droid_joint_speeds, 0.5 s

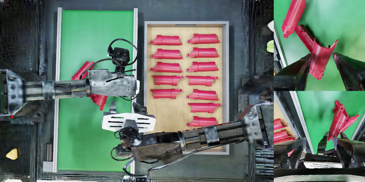R joints 12 26 -22 -29 78 -64, -15 58 176, 43 24 -87, 7 95 30, 58. L joints 6 18 -1 4 95 -83, 44 121 129, 5 39 -92, -4 -92 -39, 35. Camera 10 -1 885, 3 3 -100, 2 -100 -3

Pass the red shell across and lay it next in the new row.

[-0.04, 0.00, 0.02, 0.00, -0.03, -0.03, 0.09, 0.03, 0.12, -0.23, -0.07, 0.04, 0.04, 1.00]
